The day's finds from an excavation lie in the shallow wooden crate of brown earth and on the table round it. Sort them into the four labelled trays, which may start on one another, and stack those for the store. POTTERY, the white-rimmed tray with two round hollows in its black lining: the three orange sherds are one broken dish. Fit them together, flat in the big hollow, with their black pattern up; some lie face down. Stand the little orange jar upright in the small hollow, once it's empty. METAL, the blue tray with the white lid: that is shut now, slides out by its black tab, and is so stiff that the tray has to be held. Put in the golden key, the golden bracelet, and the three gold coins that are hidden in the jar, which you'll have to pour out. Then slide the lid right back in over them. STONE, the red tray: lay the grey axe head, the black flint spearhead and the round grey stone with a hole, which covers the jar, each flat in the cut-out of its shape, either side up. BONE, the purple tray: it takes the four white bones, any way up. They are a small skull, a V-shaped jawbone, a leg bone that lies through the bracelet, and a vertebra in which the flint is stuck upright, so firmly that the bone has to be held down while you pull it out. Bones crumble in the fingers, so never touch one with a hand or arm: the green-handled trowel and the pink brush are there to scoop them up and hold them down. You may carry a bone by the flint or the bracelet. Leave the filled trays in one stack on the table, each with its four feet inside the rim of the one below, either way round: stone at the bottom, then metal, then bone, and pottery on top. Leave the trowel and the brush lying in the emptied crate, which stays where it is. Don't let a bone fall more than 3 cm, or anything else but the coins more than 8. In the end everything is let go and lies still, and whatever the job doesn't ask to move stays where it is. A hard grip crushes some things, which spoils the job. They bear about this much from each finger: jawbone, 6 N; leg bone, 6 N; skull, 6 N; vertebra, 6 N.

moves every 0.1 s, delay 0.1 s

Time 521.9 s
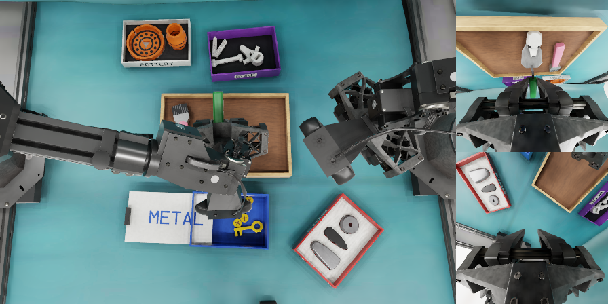C578 R550636284500600497450502587032 L498649294495584554400495498018

L501492499512501499490
L501493502510501499490
L500495508507501500490
L500495510505500500490
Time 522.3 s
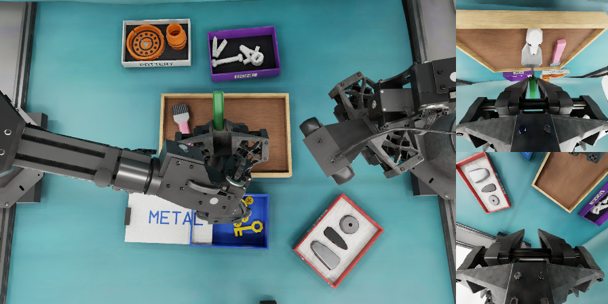C578 R550636284500600497450502587032 L499646294496576564400496499018

L500496512
L499494512501500500490
L499493513500499500490
L499491511498500499490
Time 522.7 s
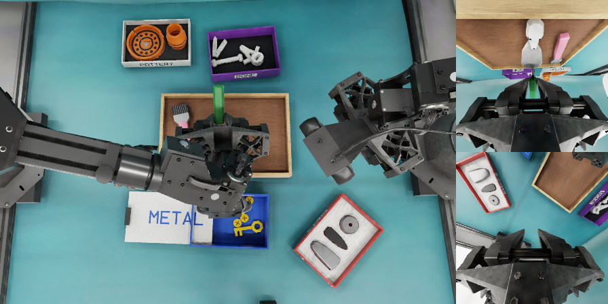C578 R550636284500600497450502587032 L499646296495576565400495498018

L499491510495500499490
L500490510493500498490
L500491509491500498490
L500493509489500498490
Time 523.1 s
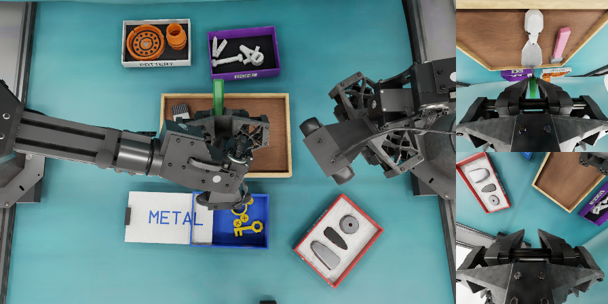C578 R550636284500600497450502587032 L498646299494580560400494499018

L500493507492500498490
L501493507492499497490
L501494506491500497490
L501493506492500497490
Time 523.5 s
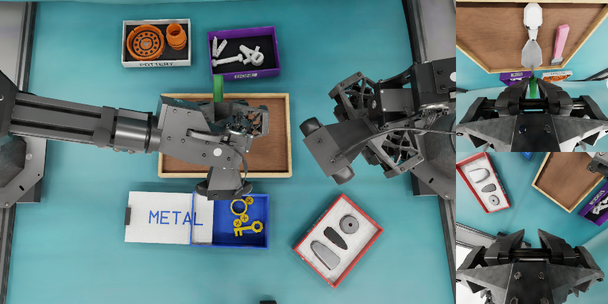C578 R550636284500600497450502587032 L498647301493586550400493499018

L500493505494499497490
L500492504497500498490
L501491501
L501491501
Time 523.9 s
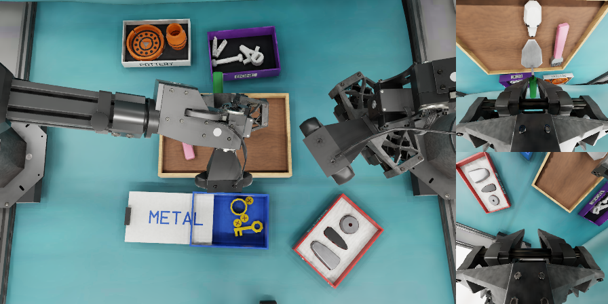C578 R550636284500600497450502587032 L498648303494590544400493499018

L501491500
L502490501501500497490
L501493501
L500496501
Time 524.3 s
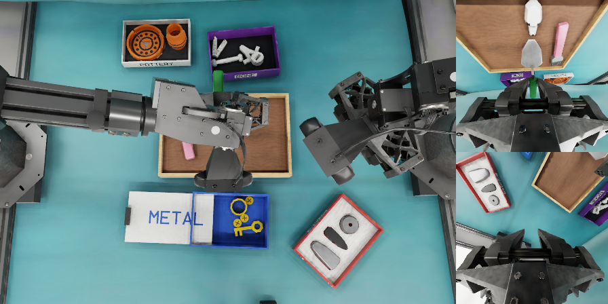C578 R550636284500600497450502587032 L498646303495590543400495500018

hold
hold
hold
hold
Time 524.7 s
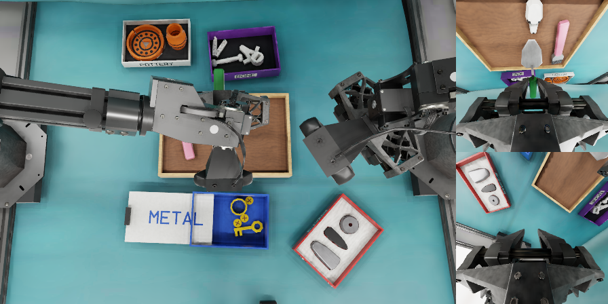C578 R550636284500600497450502587032 L499645303496590544400496500018

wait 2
L499499500
L500497500
L499499502497500500490
L499501505494500500490
L498505508493500500490
L498509510493500500490
L498509508494500500490
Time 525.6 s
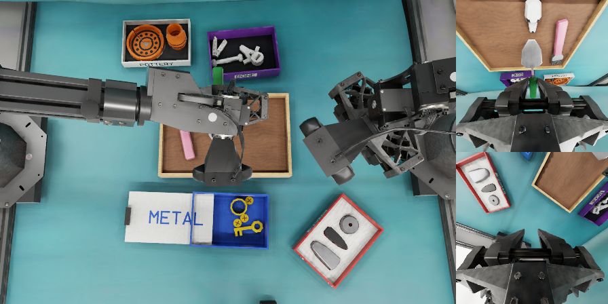C578 R550636284500600497450502587032 L498645304496592539400496500018

L499508505495501501490
L499508503496500500490
L499510502497501501490
L499510502
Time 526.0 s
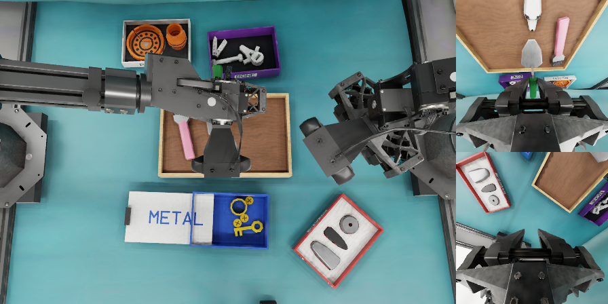C578 R550636284500600497450502587032 L498648306497594534400497500018

L499510502
L499510501
L499509501
L499508501
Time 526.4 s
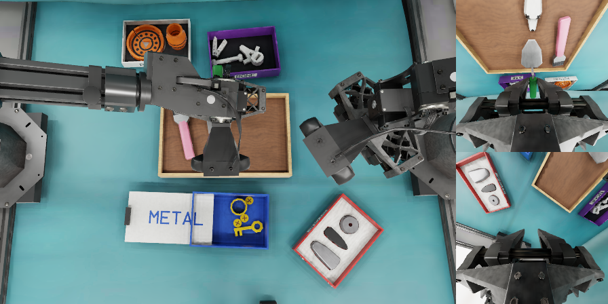C578 R550636284500600497450502587032 L498648306498594533400497500018

L498508501
L498508501
L499507501
L500505501
L500503500
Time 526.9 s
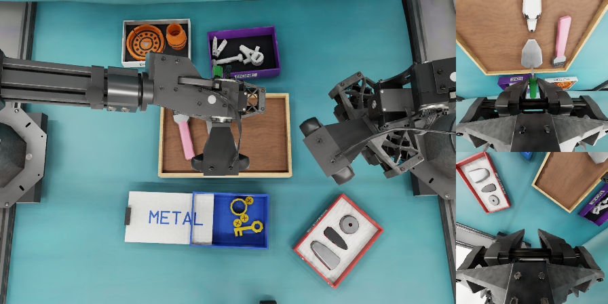C578 R550636284500600497450502587032 L498650306497594533400496501018

hold
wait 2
L500502499
L501503497
L501507497
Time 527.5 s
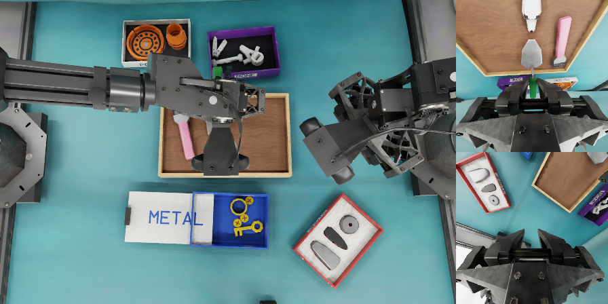C578 R550636284500600497450502587032 L498650306496594533400496501018

L500510496
L499510495
L499510494
L500506490
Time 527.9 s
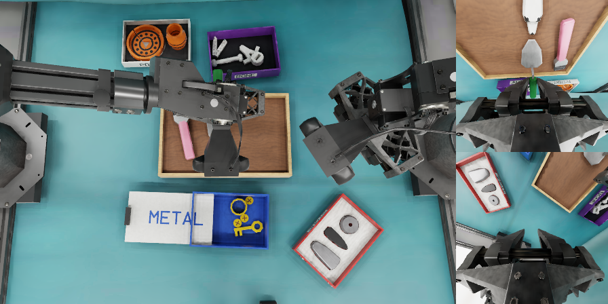C578 R550636284500600497450502587032 L498653306496595532400496501018

L500503487
L500503484
L500503481
L499503481
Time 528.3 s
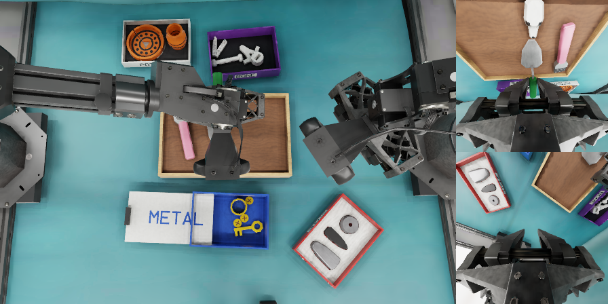C578 R550636284500600497450502587032 L498654305496594533400496500018

L499502483
L499502484
L498503484
L499502484
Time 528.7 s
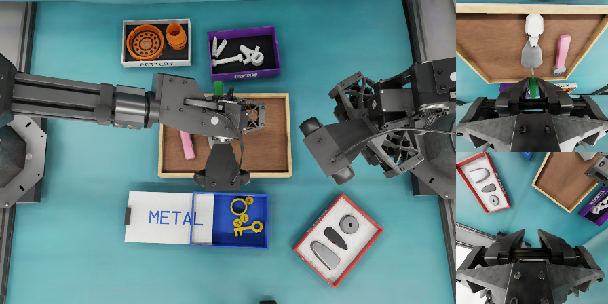C578 R550636284500600497450502587032 L498654301497594533400496500018

L498503484
L499503485
L498504484
L498503484
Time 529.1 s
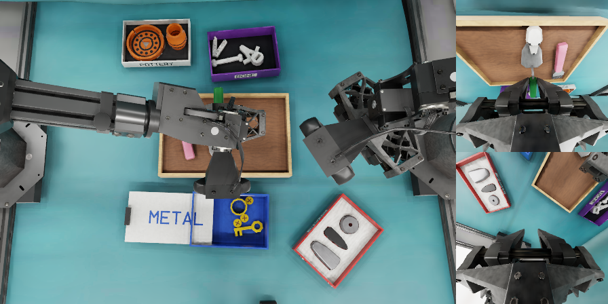C578 R550636284500600497450502587032 L498655297497594533400496500018

L498504482
L499503485
L498503487
L498502491
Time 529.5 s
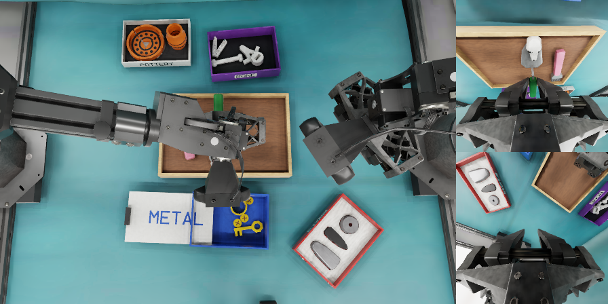C578 R550636284500600497450502587032 L498655294497594533400496500018

L499501493
L498500495
L498498496
L498497499498501501490
L499495501497501501490
L500495502495500500490
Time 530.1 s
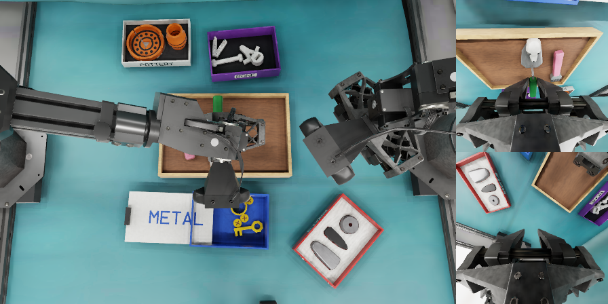C578 R550636284500600497450502587032 L498655293496595532400495501018

L501496506493499499490
L502498506491499498490
L502499505490499498490
L502498503491499498490
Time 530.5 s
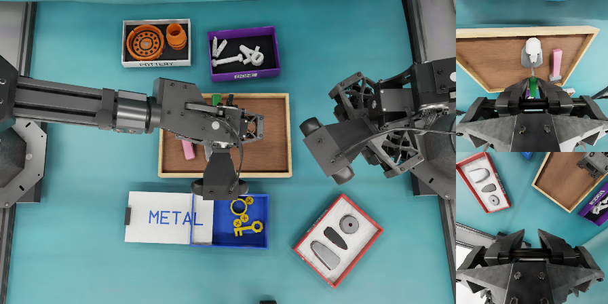C578 R550636284500600497450502587032 L497657295494597523400493502018

L502497501493499498490
L503495499496500498490
L503495498
L503494498
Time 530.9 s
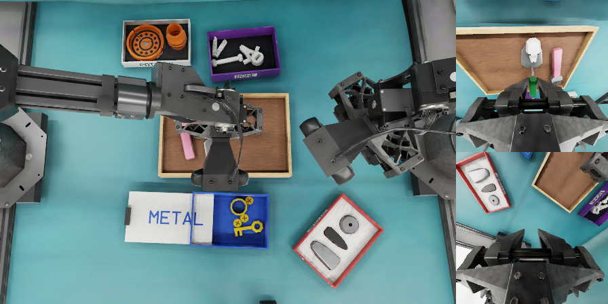C578 R550636284500600497450502587032 L497658296494599516400494502018

L503494499
L503494500
L503494500
L503494499
L502496500
L502496501
L501497500
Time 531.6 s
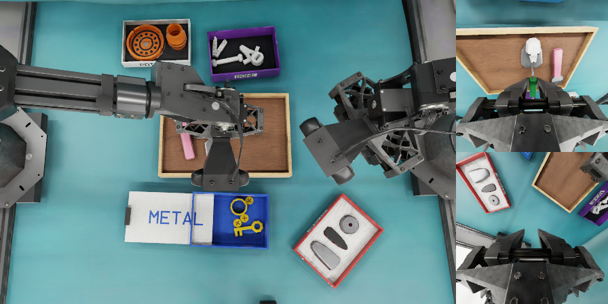C578 R550636284500600497450502587032 L497657296495599515400495502018

L501498500
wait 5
L499500501499499500490
L499500501497500500490
L500499501496500500490
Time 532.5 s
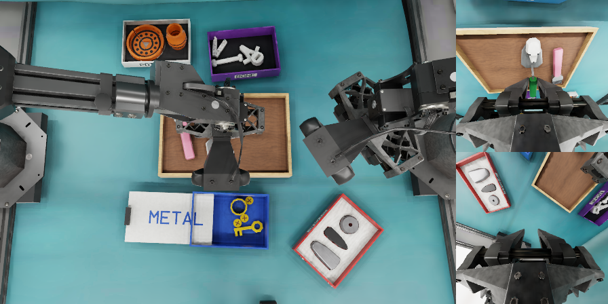C578 R550636284500600497450502587032 L498656295496599515400495502018

L500497504495500500490
L500495506495499500490
L501493512496499500490
L502493516497499500490
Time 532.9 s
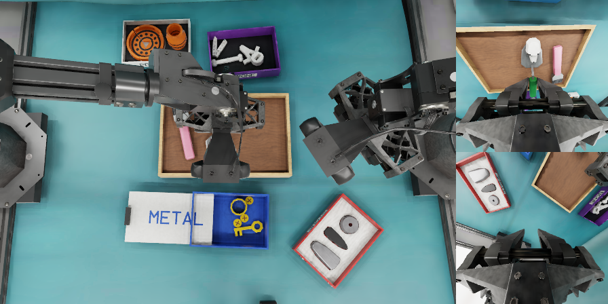C578 R550636284500600497450502587032 L498655297496599509400495502018

L503494522
L504496527499498500490
L504499531
L504504534500497502490
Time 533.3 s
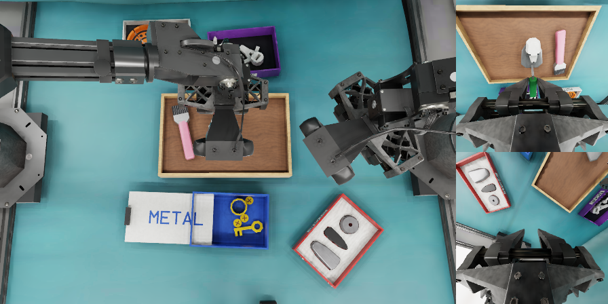C578 R550636284500600497450502587032 L500651305498600508400497501018

L503508534500497503490
L503509534500498503490
L503508534500498502490
L503509535500498502490
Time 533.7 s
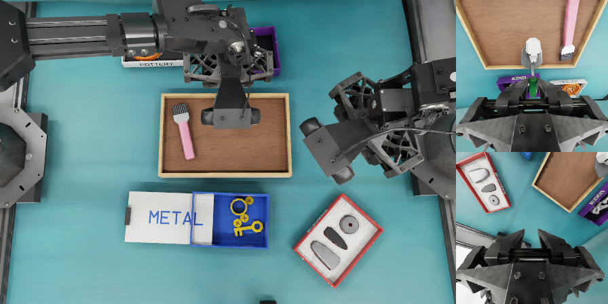C578 R550636284500600497450502587032 L502650317497600508400497499018

L503509535500497502490
L503509534501498503490
L503509534500498502490
L503508534500498502490
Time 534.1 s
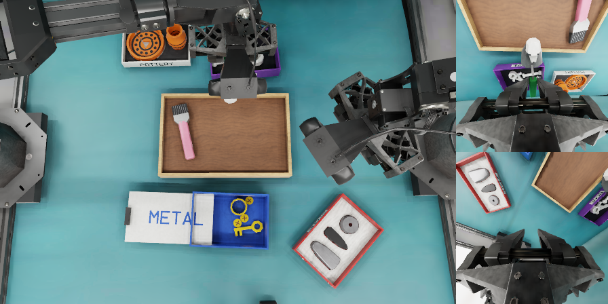C578 R550636284500600497450502587032 L503650330497600509400497496018

L504508534
L504507533500498502490
L502508522
L501507518501498502490
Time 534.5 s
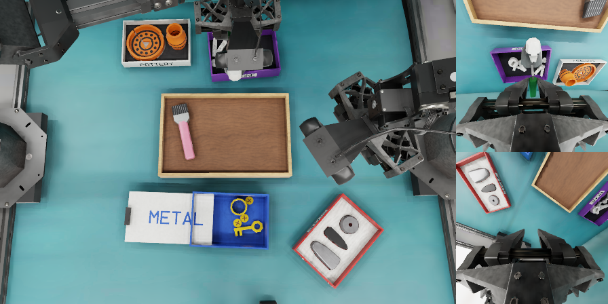C578 R550636284500600497450502587032 L505650341496600509400497494018

L502508515
L502508515
L500507512
L500508510501499502490
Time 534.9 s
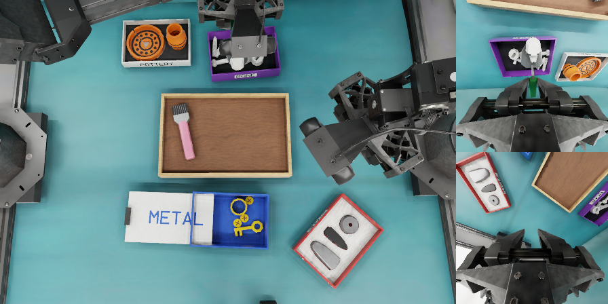C578 R550636284500600497450502587032 L506650347496599510400497493018

L500507509502499502490
L500507508503500502490
L500506507503500502490
L500506506504499502490
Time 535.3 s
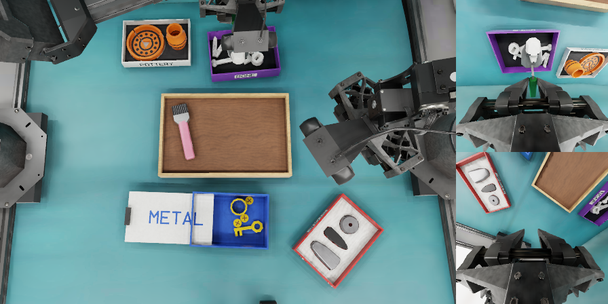C578 R550636284500600497450502587032 L507650350495599513400496492018

L501506503506500502490
L502506500508500502490
L502506496508500502490
L502504493507501502490
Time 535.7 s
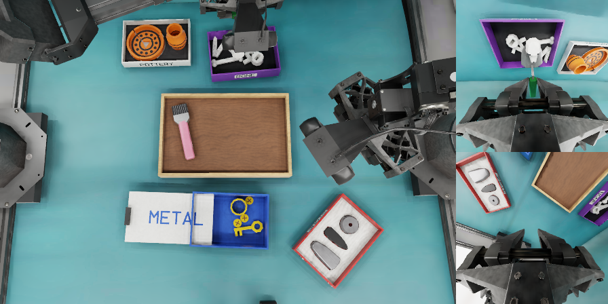C578 R550636284500600497450502587032 L506651353493597521401495490018

L502499492506501501490
L502496494505501500490
L501495496504500500490
L501497496
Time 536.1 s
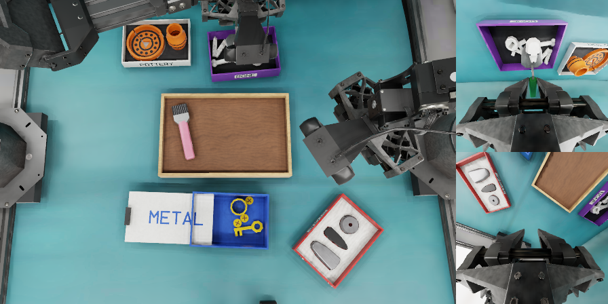C578 R550636284500600497450502587032 L507652352492596526401495491018

L500497496
L501497495
L501497495
L501498496
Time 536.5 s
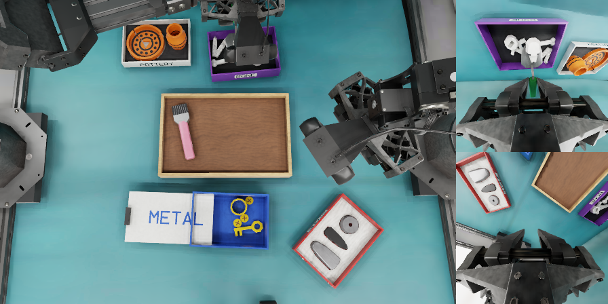C578 R550636284500600497450502587032 L506651352492596528401495490018

L502499497
hold
hold
hold
